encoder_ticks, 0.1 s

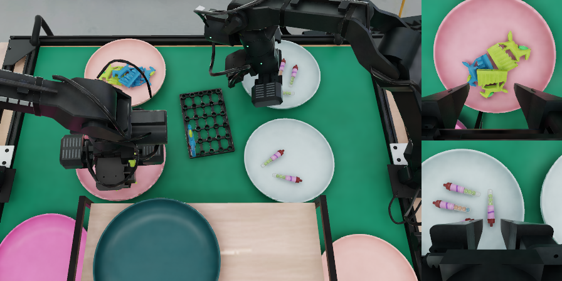R joints -32 132 110 -87 10 -27, 219 -167 56, -2 -36 -93, -100 6 0, 24. L joints 4 101 70 -64 -2 89, 27 173 64, 3 10 -99, 8 -99 -10, 67. Camera -220 -14 749, 39 -1 -92, -1 -100 0
1689,3554,3301,1057,2159,1746,24,2096,3201,2849,1317,2022,3060,67

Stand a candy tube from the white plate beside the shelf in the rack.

1689,3555,3292,1065,2160,1746,24,2096,3203,2842,1325,2022,3059,68
